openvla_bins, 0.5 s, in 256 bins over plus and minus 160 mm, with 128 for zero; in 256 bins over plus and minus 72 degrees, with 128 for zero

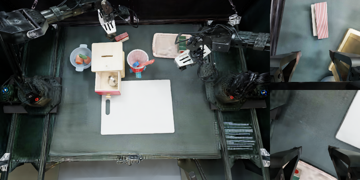R 245 -109 738, 7 39 92, -91 41 -10, 50. L -139 -299 831, 3 28 96, 37 89 -27, 62. Camera 793, -1 -25 -97

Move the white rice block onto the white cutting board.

127 127 127 128 127 128 202 162 126 137 128 124 122 249
